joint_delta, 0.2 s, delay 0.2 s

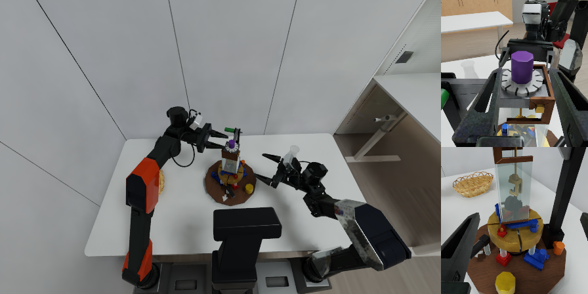R joints 16 87 -30 -58 44 -1, 308 -130 222, 51 86 -1, 86 -51 1, 91. L joints -22 126 -119 3 -85 12, 359 8 306, -31 -95 1, -95 31 -1, 41. Camera -75 21 831, 62 0 -79, -3 -100 -2

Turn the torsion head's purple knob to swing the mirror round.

R500500500500500500501 L497510477522500509499
